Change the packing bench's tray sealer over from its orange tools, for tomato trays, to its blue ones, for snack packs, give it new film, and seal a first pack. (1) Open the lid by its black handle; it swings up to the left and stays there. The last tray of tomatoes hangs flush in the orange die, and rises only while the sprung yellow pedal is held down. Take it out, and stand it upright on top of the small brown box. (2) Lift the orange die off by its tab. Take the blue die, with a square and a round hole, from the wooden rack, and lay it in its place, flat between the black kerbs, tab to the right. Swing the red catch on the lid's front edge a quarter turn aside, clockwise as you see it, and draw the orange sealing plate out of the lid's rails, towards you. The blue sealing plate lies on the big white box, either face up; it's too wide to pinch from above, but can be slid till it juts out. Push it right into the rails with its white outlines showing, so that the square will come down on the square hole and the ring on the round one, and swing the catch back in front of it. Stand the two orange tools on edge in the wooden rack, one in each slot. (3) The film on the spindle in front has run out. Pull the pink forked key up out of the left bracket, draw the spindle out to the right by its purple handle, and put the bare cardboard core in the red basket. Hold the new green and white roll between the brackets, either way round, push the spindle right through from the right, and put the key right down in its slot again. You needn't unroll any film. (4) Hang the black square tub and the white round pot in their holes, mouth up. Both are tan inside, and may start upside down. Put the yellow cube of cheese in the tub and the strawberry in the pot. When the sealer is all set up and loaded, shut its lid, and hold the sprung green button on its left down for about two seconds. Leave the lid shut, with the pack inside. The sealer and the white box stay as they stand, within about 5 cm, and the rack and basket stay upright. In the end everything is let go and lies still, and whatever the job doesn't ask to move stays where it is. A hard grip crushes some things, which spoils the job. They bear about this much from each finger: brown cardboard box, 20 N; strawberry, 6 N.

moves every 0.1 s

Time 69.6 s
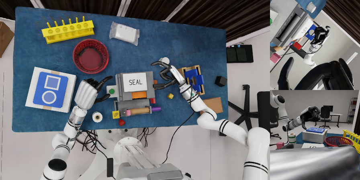C575 R577696278401504485485497599098e659638209 L523689265598513513502424565098e475662191

R508494488499501501460 L502505494498501505460
R515488477498501502460 L504510489495502510460
R520485474497502503460 L503512487494503511460
R522493473497504502460 L502512487494503512460
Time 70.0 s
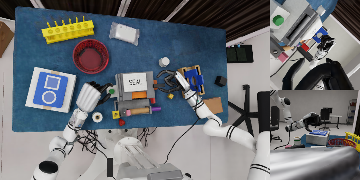C575 R582692270401501486486499599034e665635205 L525693261596527509513429569033e469656192

R523501471498506501460 L504513486493503513460
R521504472498506500481 L504511486494503511481
R519513478499508498500 L504511487494504511500
R519522483500511497500 L504512487494504512500
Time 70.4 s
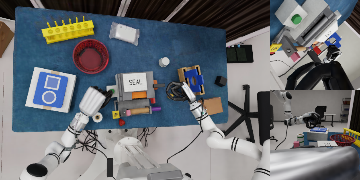C575 R590695260400504497497500600000e672637196 L527698255590543502528438574000e463648193

R517526483499511497500 L504511487494503512500
R514529492500507499500 L504511487494503512500
R513531503500504500500 L505512486494503512500
R513533506 L504511487494503511500
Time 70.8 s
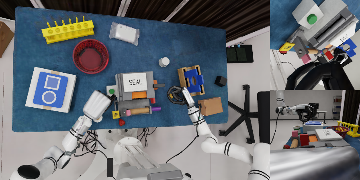C575 R596705258400506506506500600000e671645191 L529703251582557496539449576000e459641195

R509528515500497500500 L505513485493503513500
R505525524500493502500 L505515485493503515500
R502517520502493500500 L505510488494503510500
R498516518501493500500 L504511487493503511500
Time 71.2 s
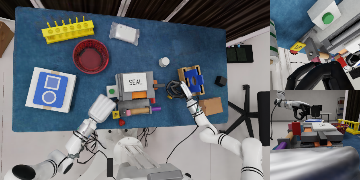C575 R599715266400502499499501600000e662652196 L531708244569571486552465578000e458633198

R495516522500491503500 L505516483492503516500
R485512516501493500500 L508517480491504516500
R475506505502496498500 L507515482492503514500
R481498500 L506514485493503513500
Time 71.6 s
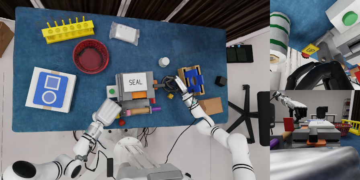C575 R594719271400500491491500600000e653657200 L533715238552582477560484578000e459628202

R491495500 L506513487493502511500
R496481500500500498500 L505514491495502508500
R497468501500500497500 L505516492496501505500
R498458502500500498500 L504518493497501504500
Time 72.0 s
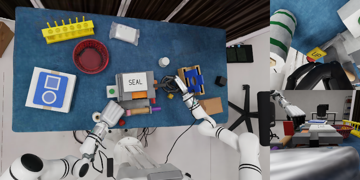C575 R591711270401504491491501600000e660648202 L534721234540586469564498577000e463628206

R494458502501500497500 L503511496498501503500
R491459502501500497500 L502504498
R489459502500501498500
R486460501500501498500
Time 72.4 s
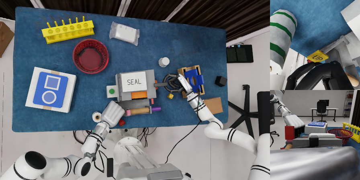C575 R588699270401510491491501600000e667636203 L535723233538587468564500577000e465630207

R483461501501500498500
R481462500501500498500
R478464499501500498500
R475466499501500498500
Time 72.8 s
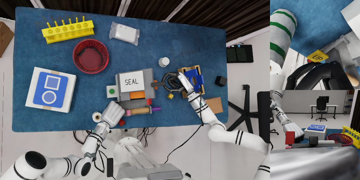C575 R580684270402516491491500600000e667624207 L535723233538587468564501577000e465630207

R474467499501500497500
R471470498501499497500
R469472498501499497500
R468474497501500497500
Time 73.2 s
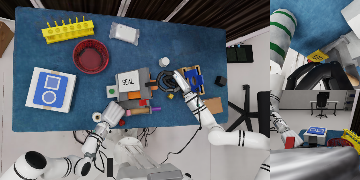C575 R569674269403522492492501600000e660615214 L535723233538587468564500577000e465630207

R466477497501500497500
R464480496501499497500
R463481496501499497500
R461485496501499497500
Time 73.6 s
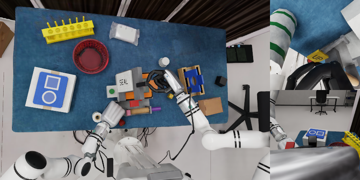C575 R558668268404527492492501600000e649609220 L535723233538587468564500577000e465630207

R460488495501499497500
R464491495501499497500
R475494496
R479496497500499499500
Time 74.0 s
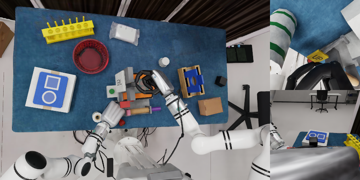C575 R544665267405531492491500600000e635605224 L535723233538587468564500577000e465630207

R481499498500500498500
R482499498
R485499498500499499500
R488499499
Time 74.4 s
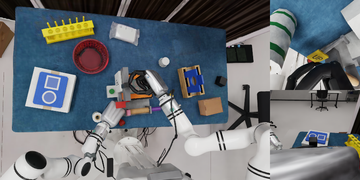C575 R538665266406533492491500600000e629604225 L535723233538587468564501577000e465630207

R489499499500500499500
R491499499
R492499499
R495499499
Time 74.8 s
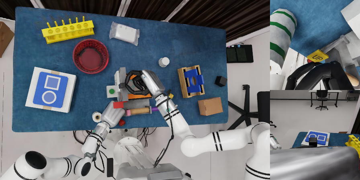C575 R535665266406534492492501600000e625604225 L535723233538587468564501577000e465630207

R500499499501499499500
R504498500
R504499501
R503500501
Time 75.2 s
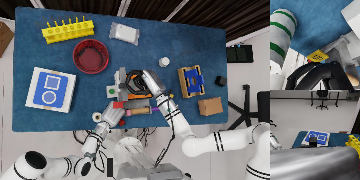C575 R536664266407535491491500600000e627603225 L535723233538587468564501577000e465630207

hold
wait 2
R515502501500500497500 L500505500
R530504502500500494500 L500511500
R525503504500501495500 L499510500
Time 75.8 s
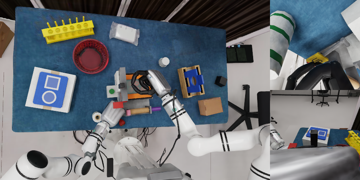C575 R541665266408539491491500600000e630601224 L535725233538587468564500577000e465631207

R517513503501501493500 L499511499
R516524501501500489500 L500513500
R518531501501500486540 L500516499
R516532502501500485540 L499515499
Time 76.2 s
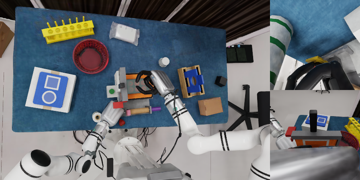C575 R549673267415551492491500600012e630601224 L535730233538587468564500577000e466635207

R509522501501500490540 L499510499
R509521501501500491540 L499505499
R513527502501500487540 L499503499
R512526502501500488539 L499502499
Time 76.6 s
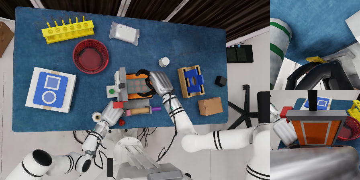C575 R555685268426567493491500600077e624603225 L535732233538587468564500577000e467637206

R511526502501500489525 L499502499
R514530502501500487512 L499502499
R511526501501500489505 L499502499
R510526501501500489500 L499502499
